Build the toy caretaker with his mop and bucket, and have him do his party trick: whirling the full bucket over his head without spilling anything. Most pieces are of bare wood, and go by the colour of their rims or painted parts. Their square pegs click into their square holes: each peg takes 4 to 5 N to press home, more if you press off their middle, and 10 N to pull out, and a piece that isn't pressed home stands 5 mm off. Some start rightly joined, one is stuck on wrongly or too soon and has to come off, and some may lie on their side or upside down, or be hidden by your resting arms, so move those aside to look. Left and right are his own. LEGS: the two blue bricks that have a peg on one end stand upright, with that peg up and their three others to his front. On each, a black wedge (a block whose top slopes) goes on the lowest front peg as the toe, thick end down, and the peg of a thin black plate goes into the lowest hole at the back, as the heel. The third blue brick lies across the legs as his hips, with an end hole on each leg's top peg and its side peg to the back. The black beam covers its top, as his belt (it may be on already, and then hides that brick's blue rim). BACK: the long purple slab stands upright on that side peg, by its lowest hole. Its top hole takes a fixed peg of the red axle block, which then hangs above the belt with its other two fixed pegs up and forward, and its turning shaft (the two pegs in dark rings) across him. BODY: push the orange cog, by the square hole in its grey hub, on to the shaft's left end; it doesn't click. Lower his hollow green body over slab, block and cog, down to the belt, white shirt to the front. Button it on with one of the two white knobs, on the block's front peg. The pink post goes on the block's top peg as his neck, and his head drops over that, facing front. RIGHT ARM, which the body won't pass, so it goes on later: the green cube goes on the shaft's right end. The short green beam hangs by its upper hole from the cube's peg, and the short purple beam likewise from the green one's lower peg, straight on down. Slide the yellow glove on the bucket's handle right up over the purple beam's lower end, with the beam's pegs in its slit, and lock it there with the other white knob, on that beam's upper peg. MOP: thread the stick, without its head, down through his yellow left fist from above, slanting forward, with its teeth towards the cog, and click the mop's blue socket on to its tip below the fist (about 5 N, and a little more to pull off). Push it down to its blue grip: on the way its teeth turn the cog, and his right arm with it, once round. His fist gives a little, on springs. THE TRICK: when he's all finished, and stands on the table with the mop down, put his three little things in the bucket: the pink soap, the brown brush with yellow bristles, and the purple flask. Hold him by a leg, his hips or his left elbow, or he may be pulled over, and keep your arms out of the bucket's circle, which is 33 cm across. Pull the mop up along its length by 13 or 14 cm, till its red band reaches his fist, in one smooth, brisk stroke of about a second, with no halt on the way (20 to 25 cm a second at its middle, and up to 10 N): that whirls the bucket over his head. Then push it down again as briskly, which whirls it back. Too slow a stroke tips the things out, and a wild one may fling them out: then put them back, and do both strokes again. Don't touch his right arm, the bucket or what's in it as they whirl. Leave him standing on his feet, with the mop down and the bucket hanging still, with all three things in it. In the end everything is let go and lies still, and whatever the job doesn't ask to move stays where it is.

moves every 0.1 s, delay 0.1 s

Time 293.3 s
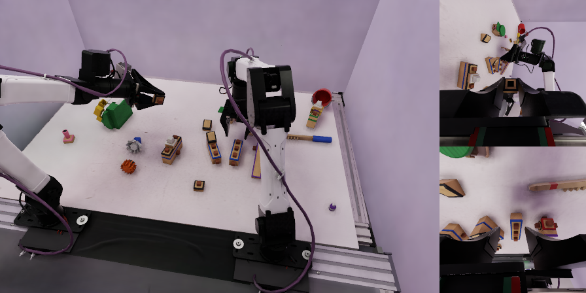C546 R514673431500600510598502478061 L455633434579538548537408512031

R506530478488499499500
R506530477488499499500
R506528477488499499500
R506525477488499499500
R506523477488499499500
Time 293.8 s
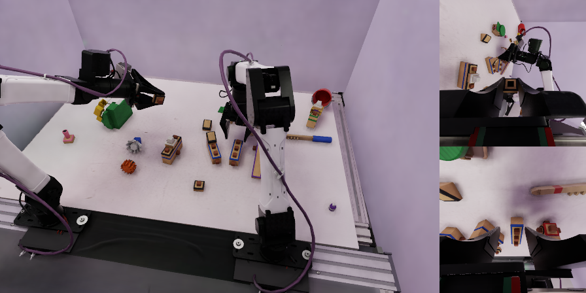C546 R514676431499600510598503478061 L455633434579538548537408512031

R507521476488499499500
R507520476487499499500
R507520475487499499500
R507520475487499499500
R506519475487499498500
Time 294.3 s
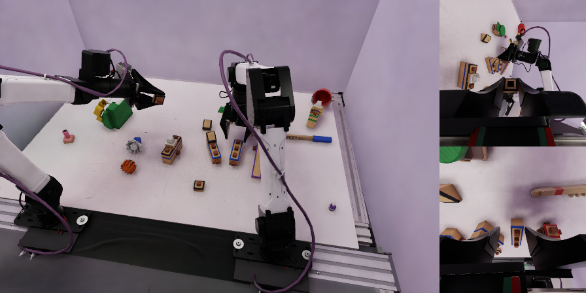C546 R514676431499599510597503478061 L455633434579538548537408512031

R506519475487499498500
R506519475487499498500
R506519475487499499500
R506519475487499499500
R506517476488499499500
R506514478489499499500
R506511479490499499500
R505511479490499499500
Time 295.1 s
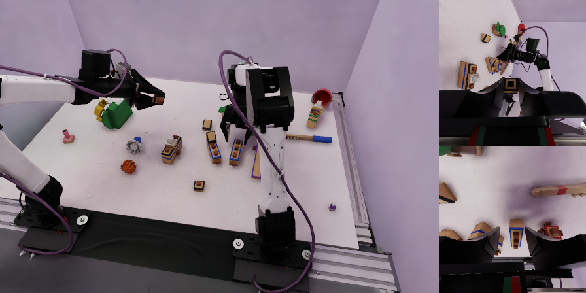C546 R515678430499600508597502478061 L455633434579538548537408512031

R505511479490499499500
R505511479490499499500
R505511479490499499500
R505511479490499499500
R505511481491499499500
R504508487494499499500
R502503494497499499500
hold
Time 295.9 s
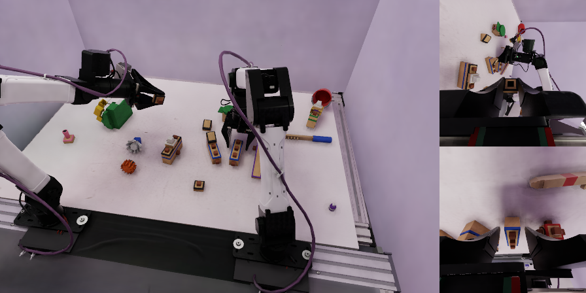C546 R516681425500600499598499478061 L455633434579538548537408512031

hold
hold
R500499501500500500460
R499499501501500500460
R499499501501500500469
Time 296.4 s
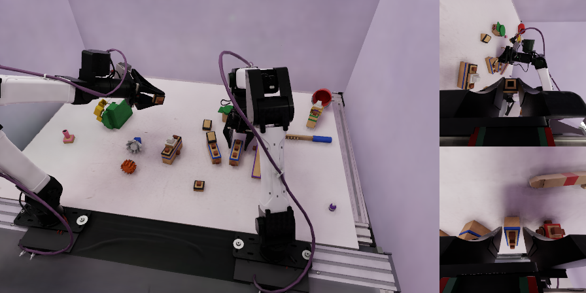C546 R516681425500600499598499478041 L455633434579538548537408512031

R500499501501500500489
R499499501500500500489
R499499500500500500489
R499487501
R499475502
R496461504503497501490
R492449508506494501490
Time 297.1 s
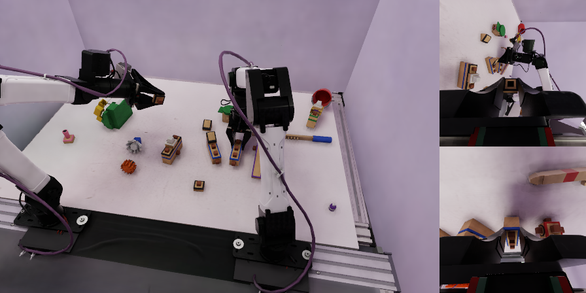C546 R516679425501600498598499478031 L455633434579538548537408512031

R489446508507492501490
R483442508511488502490 L508503491
R476440509515483502490 L515505481500501501490
R477449506514485502490 L515505482
R475446507516482502490 L510500491
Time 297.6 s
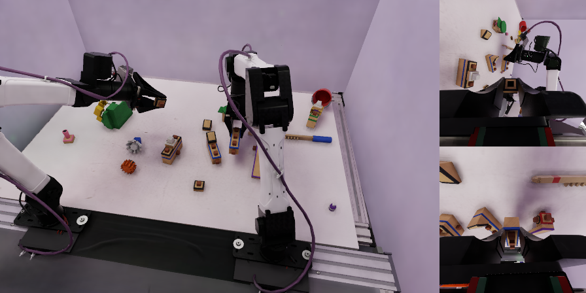C546 R512666427499600504600501491031 L458635428580540544538408512031

R475445509517481503490 L502497503503497500490
R480453509515485503490 L500498506502497500490
R477451509518483503490 L499498506502497500490
R476451508519482503490 L499497506502498500490
R473451508521479503490 L499497506502498500490
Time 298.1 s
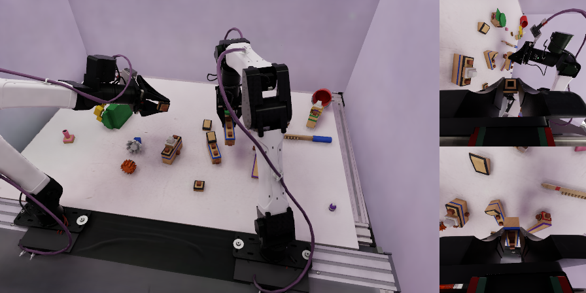C546 R506656428496599514600502509031 L459635427580540544538408512031

R471451511524477504490 L500497505502498500490
R471456513526476504490 L500497505502498499490
R472462514526476504490 L500497505502498499490
R474471513525476503490 L500497505502498500490
R473476515525476503490 L500498505502498500490
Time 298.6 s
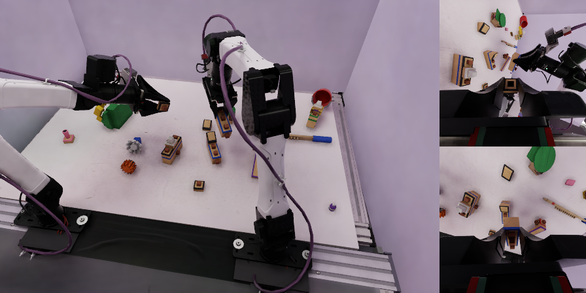C546 R498647429488595530593500536031 L459635427581539544538408512031

R473479515526476503490 L500498505
R473478516528476504490 L499498505502498500490
R473476516530476504490 L499498505502498500490
R472474516531477504490 L499498505502498500490
R472472516532477504490 L500498504
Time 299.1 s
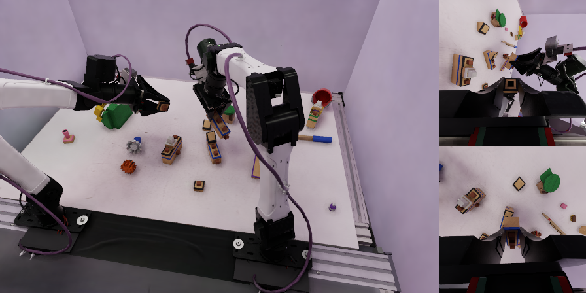C546 R493649429480589541582493556031 L459635427581539544538408512031

R471471516532477504490 L500498504
R472471514533477504490 L500498504
R472469513533478504490 L500498504
R473468510534478504490 L500498504
R473465509534479504490 L500498504
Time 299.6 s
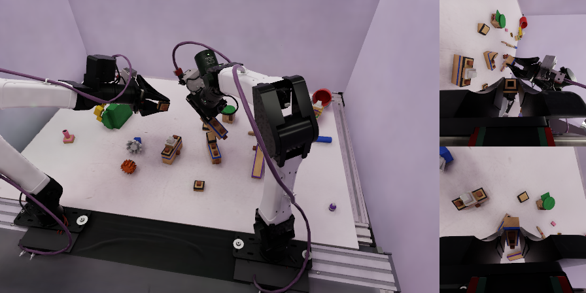C546 R488651427468578554564475573031 L459635428580539546538408512031

R473463507535479504490 L500499503
R474462506535480504490
R474461503536480503490
R476460501536481503490
R477459498537481503490
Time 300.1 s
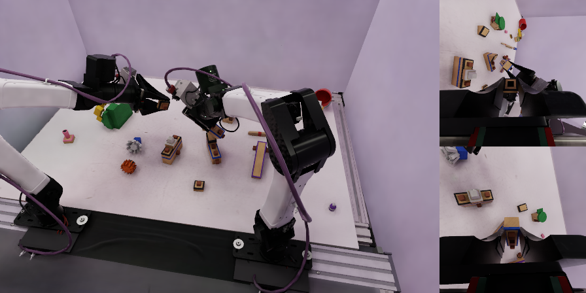C546 R484651423456564563545455577031 L459635428580538547538408511031

R478457496537482504490
R479455495538482504490
R478453493538483504490
R478451493539484504490
R477450491539484504490
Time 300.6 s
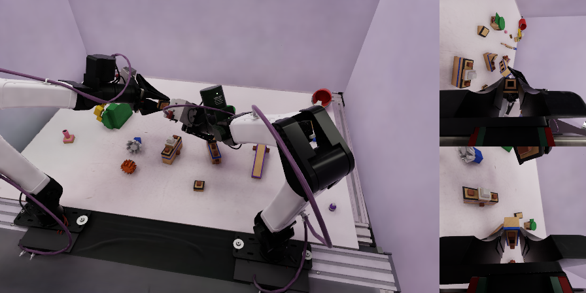C546 R482650418446549568529435570031 L459635428580538547538408511031

R475447493539485505490
R474445494538486505490
R477446498532489506490
R478447501528492507490
R480450502524494508490
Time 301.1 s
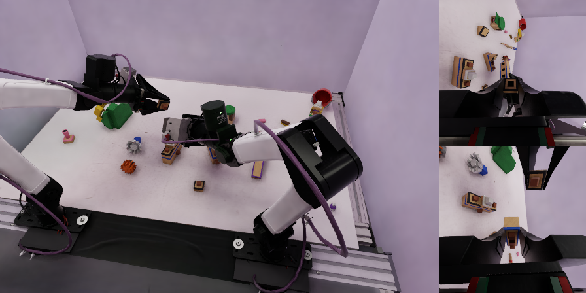C546 R477646415436531570516416552031 L459635428580538547538408511031

R480456501521494508490
R482463501518495507490
R484468501516496506490
R484468500515496506490
R484467499515496506490
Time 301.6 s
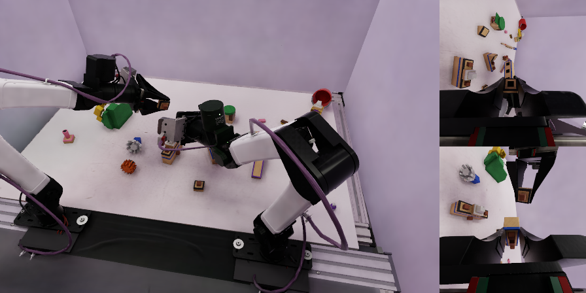C546 R472640416432521570514410541031 L459635428580538547538408511031

R486468499514497506490
R489469499513498507490
R492470500511498507490
R494471500510499507490
R495473500509499507490
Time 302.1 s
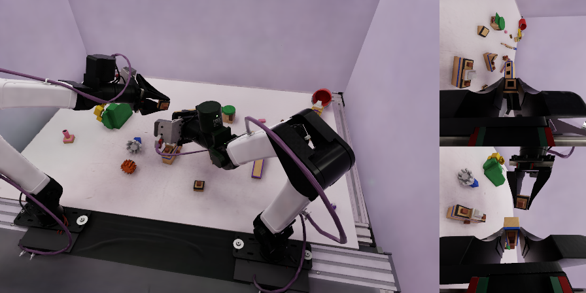C546 R469639415430518569513408537031 L459635428580538547538408511031

R495474500509499507490
R495474500508499507490
R495474500508499507490
R495475499508499507490
R495475499508499507490
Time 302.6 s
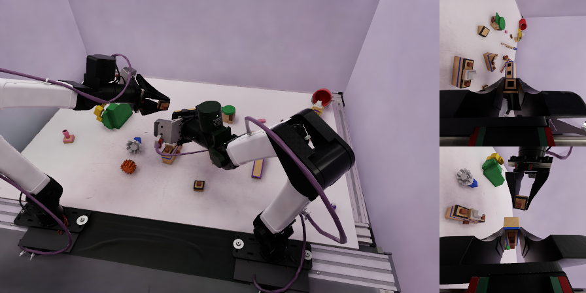C546 R469638415430517569513408536031 L459635428580539547538408511031

R495475499508499507490
R495475499508499507490
R495475499508499507490
R496477499507499507490
R497480499506500506490
R498485500505500504490
R499488500503500503490
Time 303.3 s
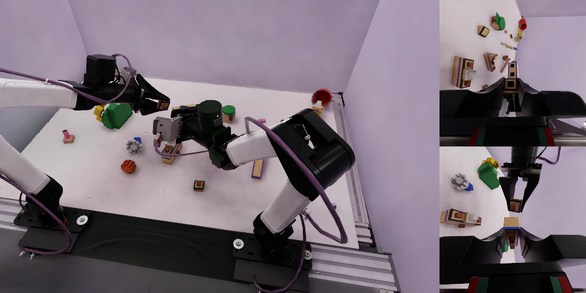C546 R468635415429512569516407532031 L459635428580539547538408511031

R500490500503500503490
R500491500502500503490
R500491500502500503490
R500491500502500502490
R500491500502501502490
R500491500502501503490
R500491500502500503490
R500491500502500503490
R500491500502500503490
R501491501502501502490
R501491501502501502490
R501491501502501503490
R500491500502500503490
R500491500502500503490
R500491500502500503490
R501491500502500503490
R501491501502500502490
R501492501502501502490
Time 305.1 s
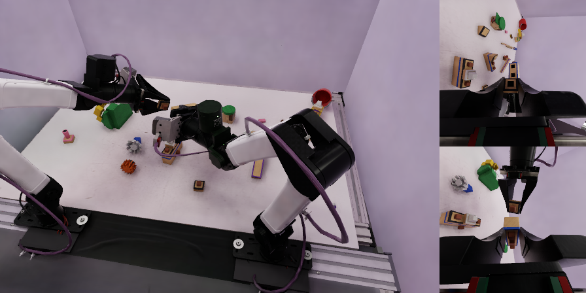C546 R468634415429511569516407531031 L459635428580538547538408511031

R501492501502501502490
R501492501502501502490
R501492500
R501492500
R500492500
R500492500
R500492500
R501494500 L503501499500499498490
R501496500501500501490 L507504499500498497490
R501497500 L510506498500497496490
R501498500 L511512496499497496490
R501498500 L509514494498498497490
R501498500 L506513494498498499490
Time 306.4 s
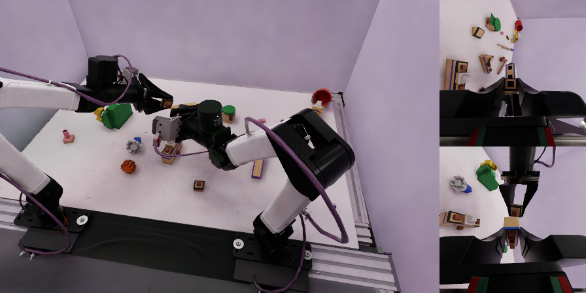C546 R468634415428510569517406531031 L463634429581534549533406511031

R501498500 L503509495
R501498500 L502508494
R501498500 L502509492
R501498500 L502510491
R500498500 L503509489498501501490
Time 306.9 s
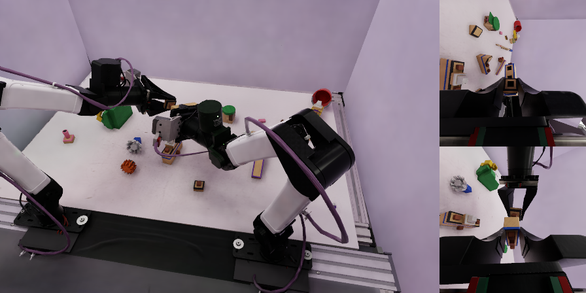C546 R468634415428510569517406531031 L465634428580533549532406511031

R500497500 L502509489
R500498500 L502508489498502500490
R499497500 L502508488498502500490
R499497499 L502508488498503500490
R499497500 L502508488498503500490
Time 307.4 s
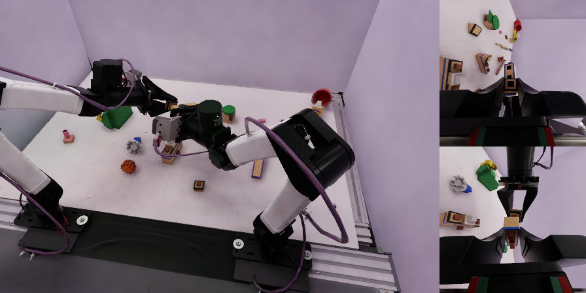C546 R468634415429510569517406531031 L465634428580533550532406511031

R499497499 L502508488498503501490
R499497500 L502508488499503501490
R499497499 L502508488499503501490
R499497499 L502508488498503500490
R499497499 L502508488498503500490
R499497499 L502508488498503500490
R499497499 L502508488499503501490
R499497499 L502508488499503501490
R499498499 L502508488498503501490
R499498500 L502508488498503500490
L501508488498503500490
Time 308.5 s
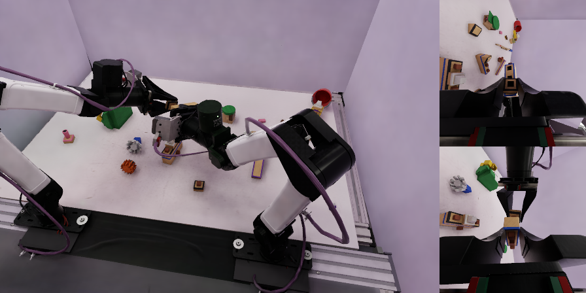C546 R467633415429510569517406531031 L465634428580533550532406511031

L501508488498504500490
L501508488498504501490
L501508488498504501490
L501508488498504501490
L501508488498503500490
L502508488498503500490
L501507488498503500490
L502506488499504500490
L501504491499503500490
L500504492
L500504492
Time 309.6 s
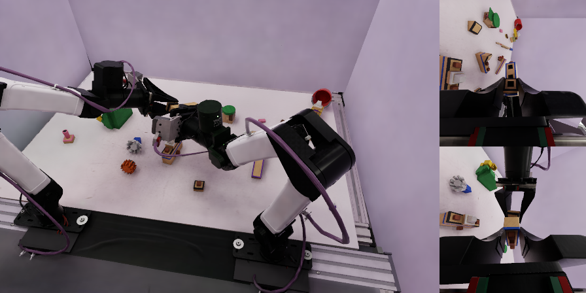C546 R468633415429510569517406531031 L466635427581533549532406512031

L500505492
R498501499500498500490 L503501495499501500490
R496502497499497500490 L506497498498500499490
R495504496498496500490 L506495500499499499490
R493505494498495500490 L506493501
R492505494498495500490 L505493499498494496490
R492505494498495500490 L505493497495489494490
R492504494498495500490 L503495495493485493490
R491504493498494500490 L501496493492482492490
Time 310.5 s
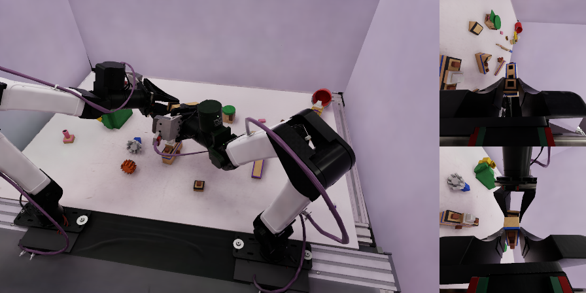C546 R469634416430510571517406530031 L466636427576535554529406519031

R491502494499494500490 L500496491492482492490
R492500495500495501490 L500497490491481492490
R493499496500495501490 L501497488493488493490
R494497497501496501490 L502498487495494495490
R494496497501496501490 L506498483496502496490
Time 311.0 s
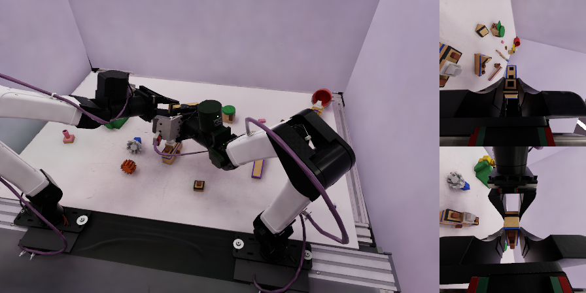C546 R469634416431511571517406531031 L466637426565536566519407532031

R494495498501496501490 L510498478497507497490
R494495498501496502490 L511497476498509497490
R493495498501496502490 L513496474498510497490
R493495498501496502490 L513495474498511496490
R492495498501496502490 L514495472498512496490
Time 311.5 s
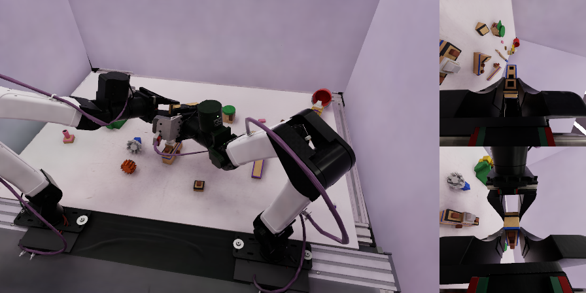C546 R469634416431511571517406531031 L466637425565537566518407533031

R492494498501495502490 L516494469498513496490
R491494498501495502490 L518493467498515495490
R490494497501495502490 L519492465498516495490
R490494497501495502490 L519492465498516495490
R491494497501495502490 L519492465498516495490
R491494497501495502490 L519492465498516495490
R491494497501495502490 L519492465498516495490
R490494497501495502490 L519492465498516495490
R491494497501495502490 L519492465498516495490
R491494497501495502490 L519492465498516495490
R491494497501495502490 L519492465498516495490
R493496498501496501490 L514494474499512496490
R496497499501498501490 L509496483499508497490
R498498499500499500490 L505498490499505498490
R500499500 L502499496500502499490
R501500500500500500490 L501500499500501500490
L498501502500499500490
R502500500 L495501505500497501490
R503500500 L494502507500496501490
R503500500500501500490 L492503509500495502490
R502501500 L491504510500494502490
R503501500 L490504511500493502490
R504501500500502500490 L488505513500492503490
R504501500 L488505513500492503490
R503501500 L488505513501492503490
R504501500 L488505513500492503490
R504501500 L488505513500492503490
R504501500 L488505513500492503490
R504501500 L488505513500492503490
R504501500 L488505513500492503490
R504501500 L489505512500492503490
R504501500 L489505512500492503490
R504501500 L489505512500492503490
R503501500 L489505512500492503490
R502500500 L494503506500496501490
R501500500500500500490 L499500501500500500490
R501500500500500500519
R501500500500500500519
R500500500500500500517
R499504500 L503499496
R499506500 L505499494500504499490
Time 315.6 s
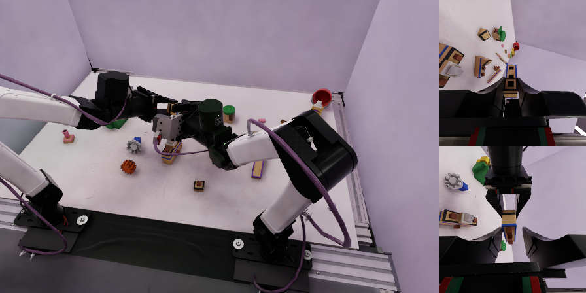C546 R469632416431509572518406529049 L464637427562537569518407533031

R499506500 L505499494500504499490
R499506500 L505499494500504499490
R507504492 L505499494500504499490
R514502484 L505499494500504499490
R524493480499501501500 L505499494500503499490
R530486481499502504500 L505499495500503499490
R526491488497502503500 L504499496
R520491498495503504500 L502503497498505503490
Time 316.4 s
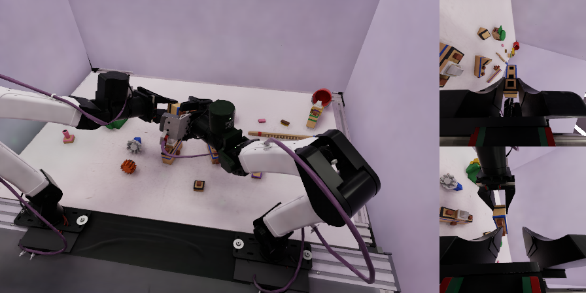C546 R478622410433499574526406522049 L465637427563537568518408533031

R513492506494503505500 L501507498496507507490
R510485512494503507500 L500510499495510511490
R506483511496502506500 L500506501496508509490
R507469511498502509512 L499505499496509509490
R508464509499502510512 L498507496495510510490
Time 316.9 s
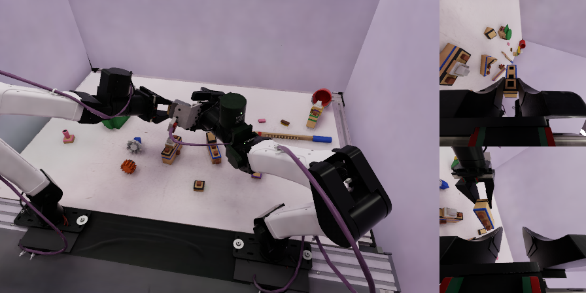C546 R483616412438496578534408522052 L464640427564546562528411537031

R512460511499503511509 L496508496494512511490
R508468509499502509500 L497505497495510509490
R508469511498502508500 L496506494494511509490
R509471514496502507500 L495507491492512509490
R512465518495503508500 L493507491491513510490
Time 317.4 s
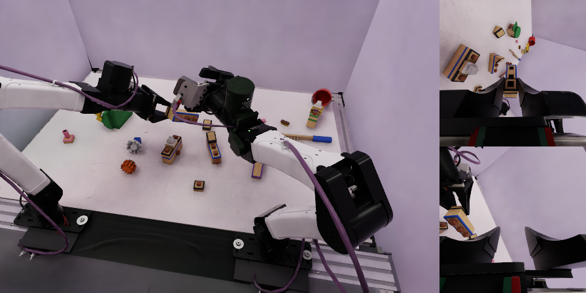C546 R488602416443487581545413518061 L462643427564557552541418540031

R508474515496502506500 L494505492493511507490
R501488525490500502500 L493506489491512507490
R496503536483499498500 L492509486489514507490
R496505541481500497500 L492507487489514507490
R493517541479499494500 L491507485487516506490
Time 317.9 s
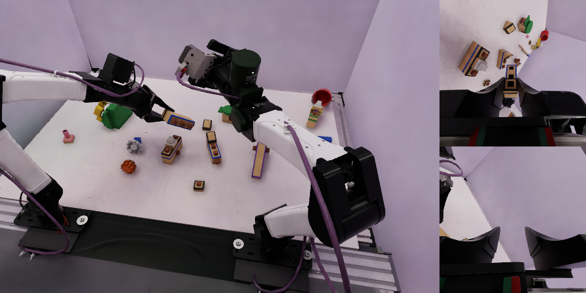C546 R492589426449488585551416519061 L459646426563567539552426543031

R489534537476497492500 L491509481485517505490
R489534530479496492500 L492508481486516503490
R489540530478496492500 L492509479485516502490
R490545529477495491500 L492508477483516501490
R491539525480495492500 L494505480485515499490
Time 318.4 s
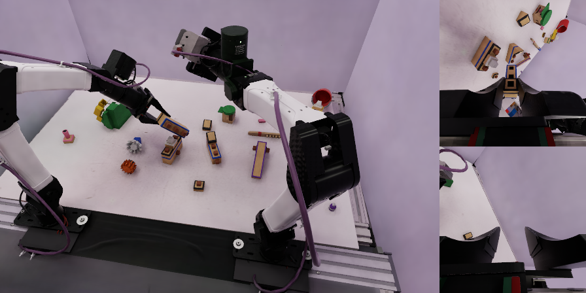C546 R489599438448511585544418537061 L456650423563575520562436545031

R492541525479495492500 L495505481483515498490
R492545523478495492500 L495506479482515496490
R493540520480495493500 L496504480483514495490
R494545520479495492500 L496503480482513493490
R496549518478494492500 L495501480481513492490
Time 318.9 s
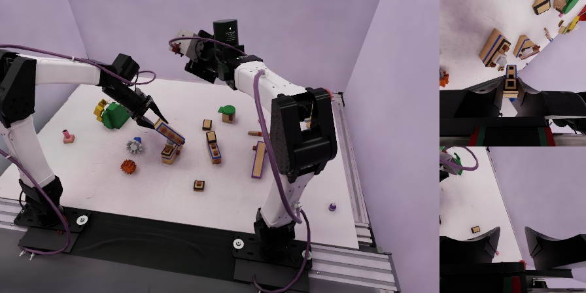C546 R487610447449531580538424553061 L454655421565576501567442547031

R496543516481494493500 L497497482482511492490
R497547514479494493500 L497496483481510490490
R498551512478494494500 L497494483480509488490
R498544510480494495500 L497492485481508488490
R500548508479494495500 L498490487485506490490
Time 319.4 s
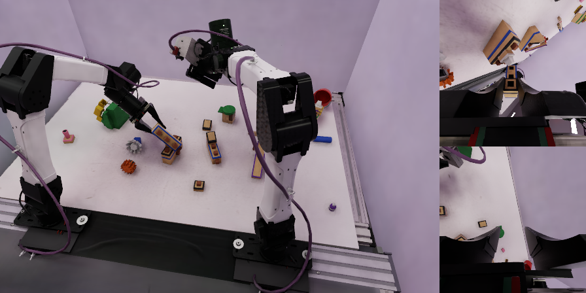C546 R487625455450552569531436570061 L453659419569569480568447551031

R501552505477494495500 L500487487489504492490
R500545503479494496500 L501484487493503494490
R501549501477494497500 L502484489494502494490
R503553498476494497500 L501485490494502495490
R502546496478494498500 L501486491494502495490
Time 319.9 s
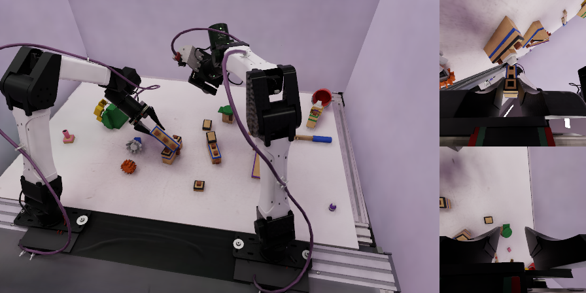C546 R488638458452567557527449582061 L452660418571566476567447552031

R503551494476494498500 L501486491494502496490
R504553490475494498500 L501486491494502496490
R503545490478495499500 L501487492494501496490
R505548486476495500500 L501487491494501496490
R505545482476495501500 L501488491494501496490
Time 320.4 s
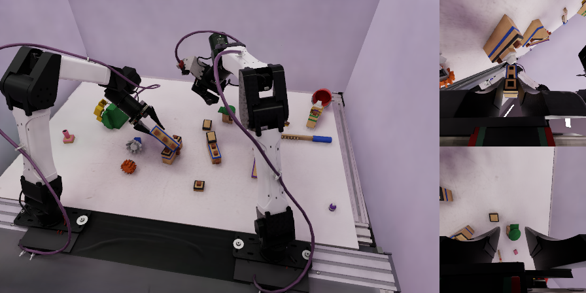C546 R490655460455580539523468592061 L452659418571566475567447551031

R504541484477495502500 L501488491494501496490
R503533483481496502500 L501488491494501496490
R502530482483496502500 L501488491494501496490
R501525481484496502500 L501488491494501496490
R500522484485496503500 L501489492494501497490
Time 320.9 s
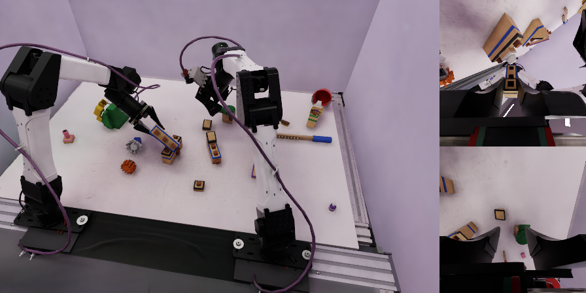C546 R492664458456586526522482596061 L453659417571565474567447552031

R500522485486497503500 L501491494496501497490
R501522484486497503500 L501493497
R501521484487497503500 L500496499
R500519485488497504500 L500497499
R500518486488497504500 L500497500
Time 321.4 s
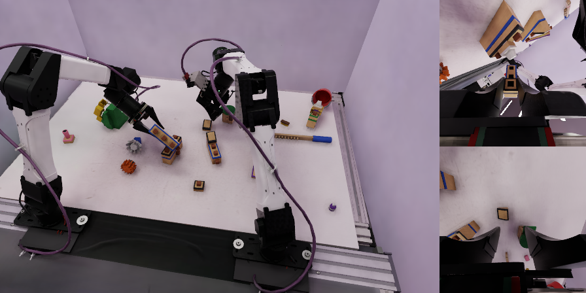C546 R493669457456588519522490597061 L453657415573562471566447553031

R500517486488497504500 L500497500
R499514487489497504500 L500497500
R498512486490497503500 L500497500
R498509486492497503500 L500498500
R497508488492497504500 L500498501
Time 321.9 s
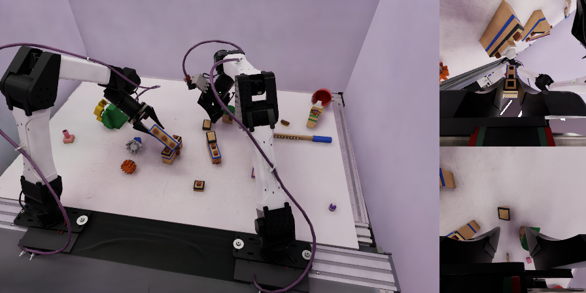C546 R494671456456588515522494597061 L453656415573562471566447553031

R497508488493497504500
R497508488493497504500
R497508488493497504500
R497508488493497504500
R497508488493497504500
R497508489493497504500
R497508488493497504500
